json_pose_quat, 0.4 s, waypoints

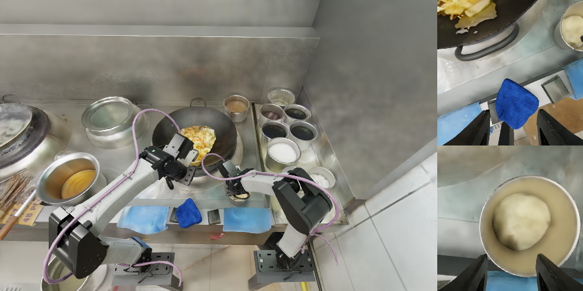R 296 -97 96, 39 -3 -92, 11 -99 8, 38. L 266 104 264, 36 -16 -92, -41 -91 0, 37. Camera -128 -9 917, 64 -2 -77, -2 -100 1
{"right": {"position": [0.296, -0.097, 0.096], "rotation": [0.026, 0.978, 0.060, 0.199], "gripper": 0.038}, "left": {"position": [0.266, 0.104, 0.264], "rotation": [0.040, 0.958, -0.206, 0.195], "gripper": 0.037}}

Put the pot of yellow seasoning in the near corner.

{"right": {"position": [0.309, -0.077, 0.091], "rotation": [0.032, 0.975, 0.050, 0.214]}, "left": {"position": [0.260, 0.123, 0.285], "rotation": [0.045, 0.953, -0.215, 0.210], "gripper": 0.038}}
